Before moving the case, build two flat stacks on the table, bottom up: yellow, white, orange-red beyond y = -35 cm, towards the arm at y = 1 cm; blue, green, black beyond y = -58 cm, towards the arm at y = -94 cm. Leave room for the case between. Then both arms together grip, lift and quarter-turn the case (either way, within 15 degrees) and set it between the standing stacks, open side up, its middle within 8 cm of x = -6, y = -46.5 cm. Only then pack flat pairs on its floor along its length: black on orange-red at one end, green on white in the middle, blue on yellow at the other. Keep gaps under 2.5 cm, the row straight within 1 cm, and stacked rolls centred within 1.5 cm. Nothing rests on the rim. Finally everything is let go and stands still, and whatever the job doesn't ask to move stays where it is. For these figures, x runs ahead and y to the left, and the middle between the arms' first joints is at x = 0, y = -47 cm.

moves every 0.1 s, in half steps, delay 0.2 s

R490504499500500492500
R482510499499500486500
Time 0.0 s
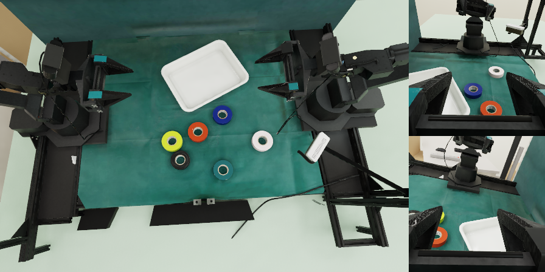C574 R531629330400507493492486599067 L447628325600501503504494400067

R460524496498500470475
R444532493497500458475
R432552490498502442485
R430566490498502436500
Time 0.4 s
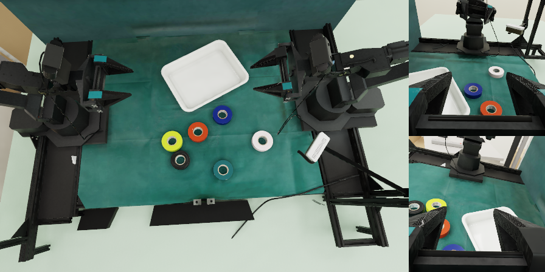C574 R528634330402520493490488599051 L447628325600501503504494400067

R435576488498504432500
R441578488498504432500
R451582485498504432500
R459584485498504432500
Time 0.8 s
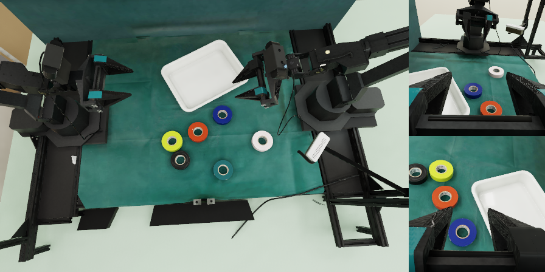C574 R517648327418558493488494599043 L447628325600501503504494400067

R469586484500506432500
R477588483500506432500
R487590481502506432500
R495590482502506432500
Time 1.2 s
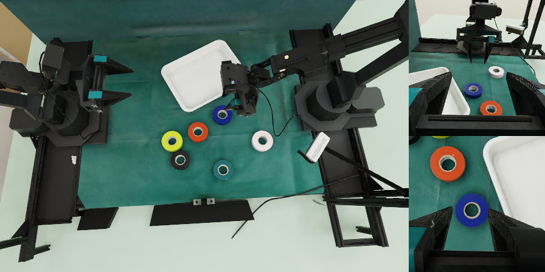C574 R511666325451587495490500599043 L447628325600501503504494400067

R499568486503504448500
R501544490502504462500
R496514496501502482500
R494496498
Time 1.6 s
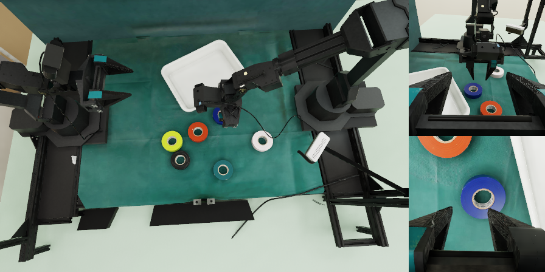C574 R511683322489599498493501600043 L447628325600501503504494400067

R492486498
R490482497
R490482499
R490482499500500506500
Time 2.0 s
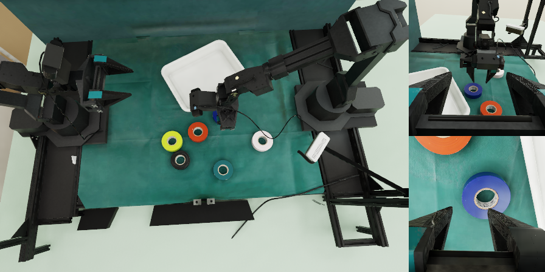C574 R512685322496600499494501600043 L447628325600501503504494400067

R492484500
R494486500
R496486500
R498490500
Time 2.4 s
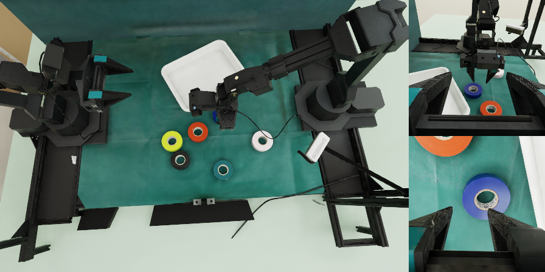C574 R511685321495600499494501600043 L447628325600501503504494400067

R498494500
hold
hold
hold
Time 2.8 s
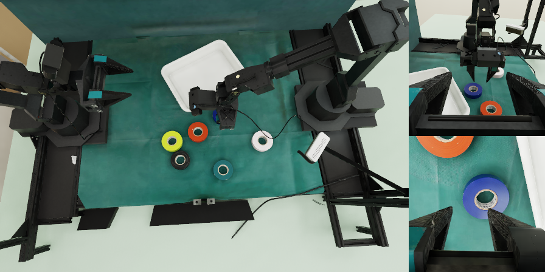C574 R511683321494600498494501600043 L447628325600501503504494400067

R506520502500500494500
R512538503501500488500
R512552501501500486500
R510558501501500486500
R508550500501500488500
R506544500500500492500
R504538500500500494500
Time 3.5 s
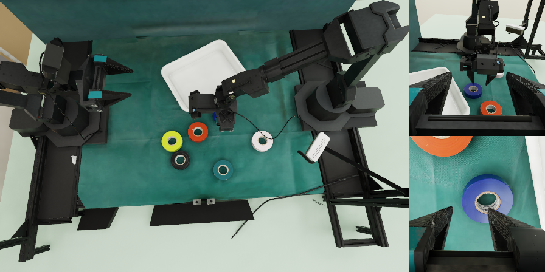C574 R512689321499600499494501600043 L447628325600501503504494400067

R504534502
R506530500500500494500
R508530500500500494500
R508532502500500492500
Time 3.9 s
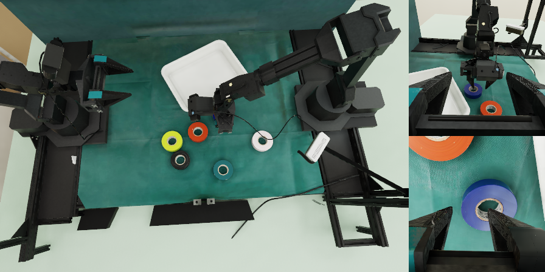C574 R511693321500600499494501600043 L447628325600501503504494400067

R508532502500500494500
R506526500
R506520500
R508516500
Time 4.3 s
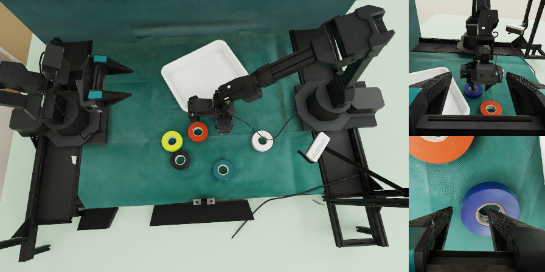C574 R512696321501600499494501600043 L447628325600501503504494400067

R508516502
R508516502
R508516500
R508510500
R506508502
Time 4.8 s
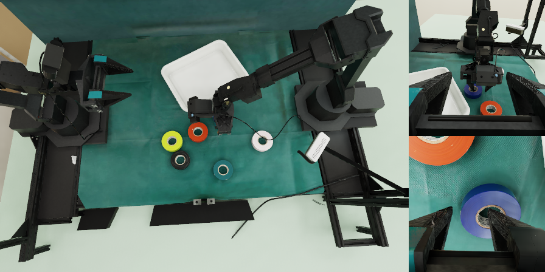C574 R512697321502600499494501600043 L447628325600501503504494400067

R504504502
R504504502
R504502502
hold
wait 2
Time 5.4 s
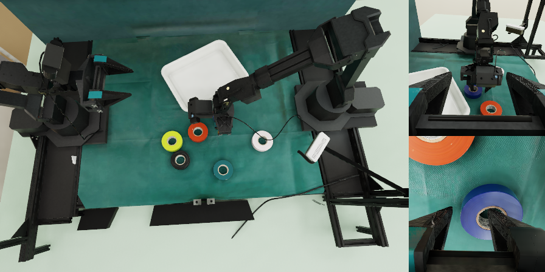C574 R512698321503600499494501600043 L447628325600501503504494400067

hold
R500500500500500498460
R500500500500500500460
R498500500500500500472
R498498500500500500477
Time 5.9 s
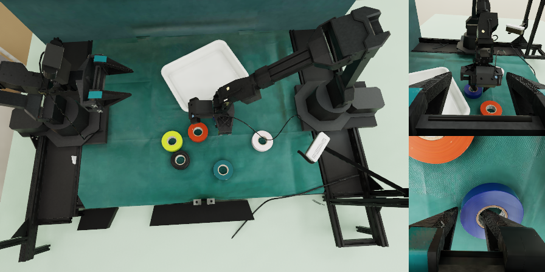C574 R512698321503600500494501600027 L447628325600501503504494400067

R498498500500500500477
R498498500500500500477
R490484499500500506490 L510506497500502508500
R484470499499500512490 L520510495501502516500
R484458499499500512490 L543524489502506532475
R488450497499500510490 L559536480501508544475
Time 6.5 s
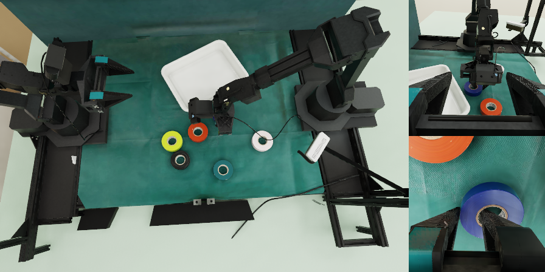C574 R512698321503600500494501600024 L447630325600505503504494400067

R494440498500502506490 L568560474504510558485
R498434498 L570572470504512564500
R516432495500508506490 L562582468506512568500
R537436492500514506490 L556586465506514568500
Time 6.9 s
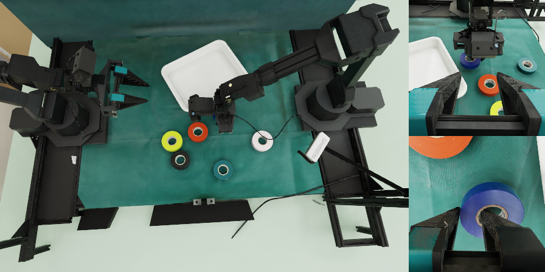C574 R512692321502600499494501600024 L457640321593535499500496400043

R559454490500516504490 L544588465508514569500
R573470486500516500490 L536588466508514567500
R577488487500514500490 L526588468508514567500
R575498487500514500490 L520590469510516569500
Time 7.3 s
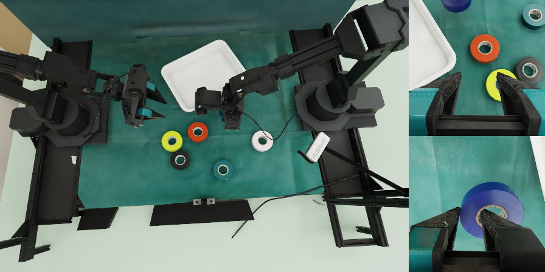C574 R517684321500600499502501600024 L465656317572569495495498400043

R561508490500512500490 L508594472512516569500
R549512491500508500490 L500596474512514569500
R532514494500506500490 L495572478509512553500
R520516495 L497548484508510537500
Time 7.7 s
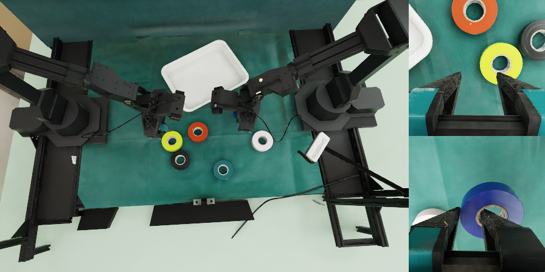C574 R530684319501600499511501599024 L467676312534594495486500401043

R510508497 L502514492503506516500
R504502496 L506494494
R504500498 L510480497
R502498498 L510480497
